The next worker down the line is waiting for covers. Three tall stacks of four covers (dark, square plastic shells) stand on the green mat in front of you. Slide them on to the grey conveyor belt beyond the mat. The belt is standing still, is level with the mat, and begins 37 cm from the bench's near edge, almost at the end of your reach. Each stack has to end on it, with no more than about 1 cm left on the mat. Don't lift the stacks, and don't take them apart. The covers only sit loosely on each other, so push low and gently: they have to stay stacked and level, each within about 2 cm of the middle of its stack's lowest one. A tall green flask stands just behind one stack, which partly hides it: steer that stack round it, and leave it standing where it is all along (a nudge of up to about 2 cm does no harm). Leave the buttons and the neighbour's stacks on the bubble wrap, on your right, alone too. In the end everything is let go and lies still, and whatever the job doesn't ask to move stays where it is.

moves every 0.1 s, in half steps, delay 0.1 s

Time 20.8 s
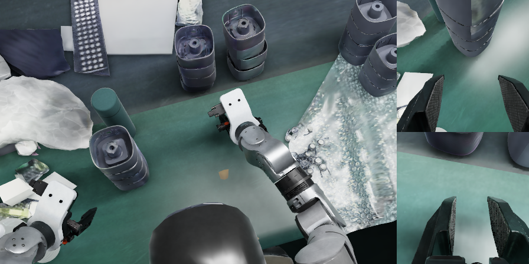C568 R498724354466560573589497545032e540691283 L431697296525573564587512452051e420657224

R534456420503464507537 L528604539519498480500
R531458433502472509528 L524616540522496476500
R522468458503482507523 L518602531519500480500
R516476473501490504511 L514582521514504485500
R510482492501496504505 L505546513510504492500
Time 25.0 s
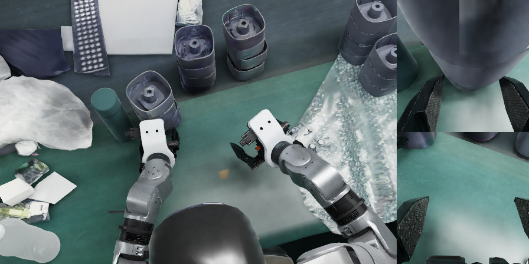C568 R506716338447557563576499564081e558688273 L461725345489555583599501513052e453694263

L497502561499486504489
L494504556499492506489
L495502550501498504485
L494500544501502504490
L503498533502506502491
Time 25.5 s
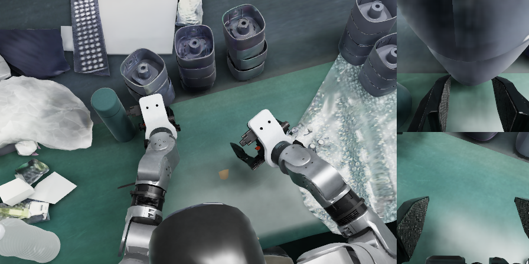C568 R506716338447557563576499564081e558688273 L458726358478556580597502525036e459686276

L504496528501508504495
L506494518503508505500
L509492514503508505500
L513488513505508505500
L512486511503506505500
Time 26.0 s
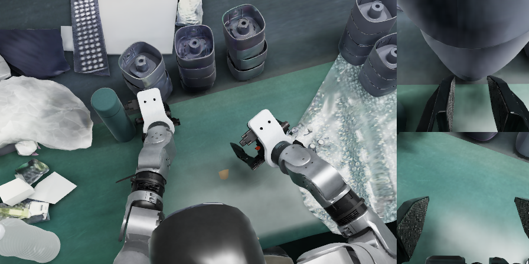C568 R506716338447557563576499564081e558688273 L457727361480557580597501524029e460681281

L514484511505506505500
L514480511505508505500
L512482511505506505500
L512482511505506505500
L507490506
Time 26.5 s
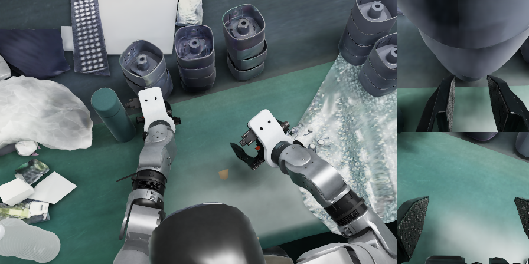C568 R506716338447557563576499564081e558688273 L458727362480556581597502523029e460680282

L505494503
L503494503
hold
hold
hold
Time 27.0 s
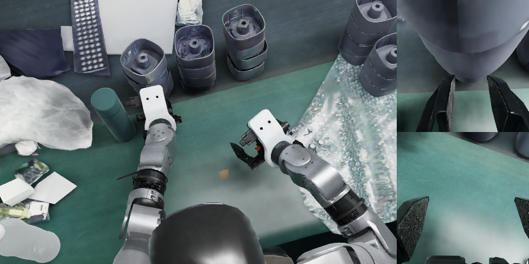C568 R506716338447557563576499564081e558688273 L458725363481554582598503521029e461680282

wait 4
L501502496
L502502492
L504500480
L502496472502500500500
L502480474
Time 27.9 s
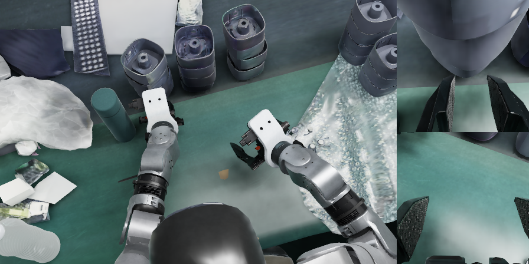C568 R506716338447557563576499564081e558688273 L460726360481554582598502521029e460683279

L502464480506500501500
L502462492
L496466501504500499500
L492482510
L491490514
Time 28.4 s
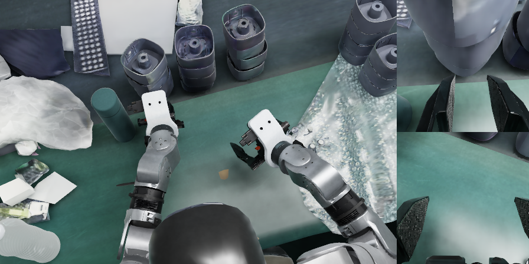C568 R506716338447557563576499564081e558688273 L460719358481551584598504519029e458687275

L490502516
L489510514
L489512514
L491512514
L492510510
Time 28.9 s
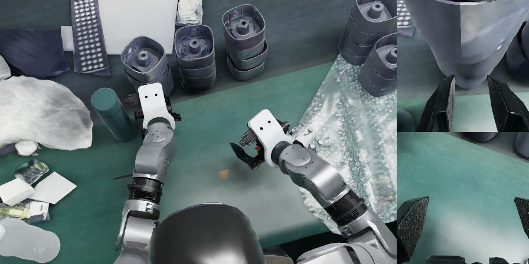C568 R506716338447557563576499564081e558688273 L459718362481550584598504520029e458684278

L493510505
L496506501
L494504501
L496502501
L496500501
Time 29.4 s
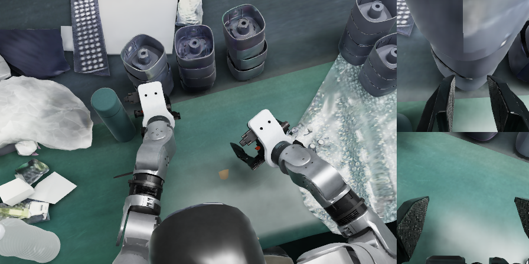C568 R506716338447557563576499564081e558688273 L458719363481551584598503520029e459683279

hold
hold
L501500496
L502500490
L506500473
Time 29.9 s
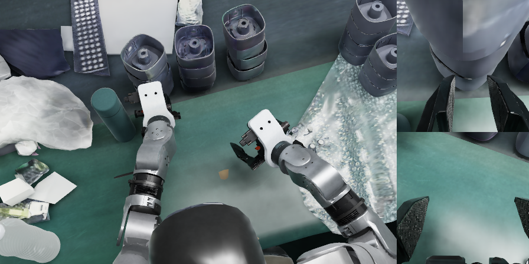C568 R506716338447557563576499564081e558688273 L459719363481551584598502520029e459684278

L507502459
L513496439503502507500
L521490425504504511500
L518486410504512511500
L509482404504518511500
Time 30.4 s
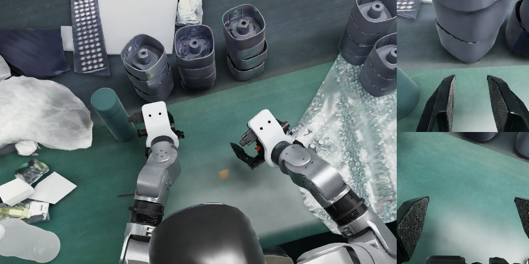C568 R506716338447557563576499564081e558688273 L460721350480550584598505520029e456692267

L480480397500526502518
L460480393495532493518
L454482404492532488537
L461482418491526486529
L476486443492516488524
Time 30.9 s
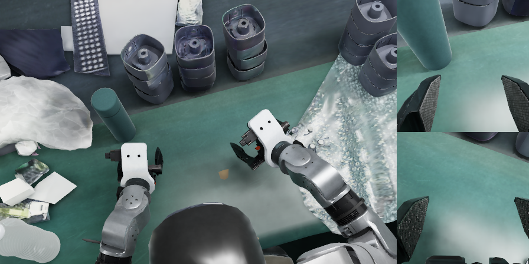C568 R506716338447557563576499564081e558688273 L452718328495552585600507501065e443696248

L480492459494510490511
L489500477495504495505
L491506486
L496506491
L494506490
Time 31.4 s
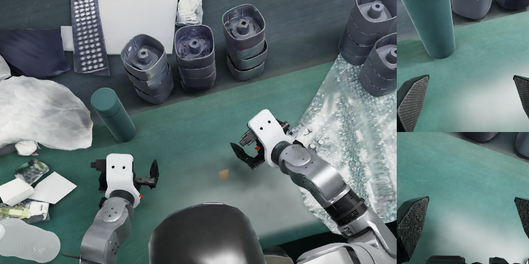C568 R506716338447557563576499564081e558688273 L450715323503554584600504494082e438693242

L493506492
L493506492
L495506493
L497504495
L497502497
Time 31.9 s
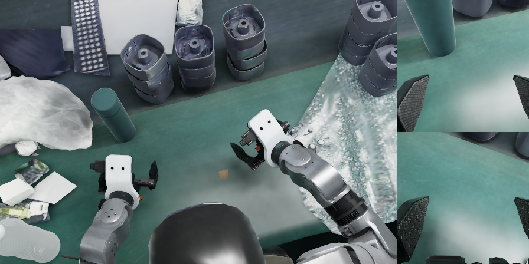C568 R506716338447557563576499564081e558688273 L449716322503555584600503495082e438693242

L498502498
hold
hold
hold
hold
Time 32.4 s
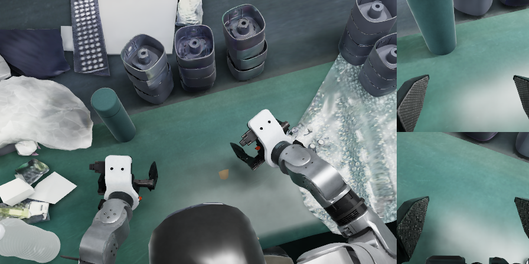C568 R506716338447557563576499564081e558688273 L449716322503555583600503495082e438693242

hold
hold
hold
hold
hold
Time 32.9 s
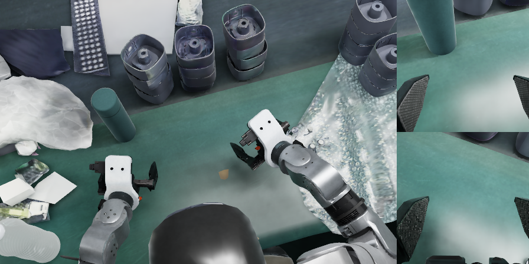C568 R506716338447557563576499564081e558688273 L449716322503555583600503495082e438693242

hold
hold
hold
hold
hold
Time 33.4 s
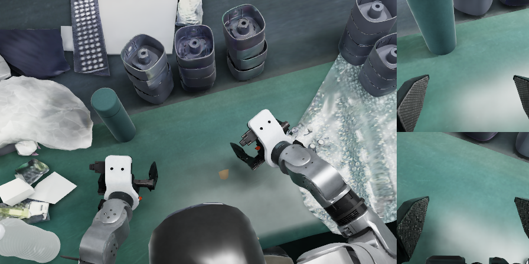C568 R506716338447557563576499564081e558688273 L449716322503555583600503495082e438693242

done
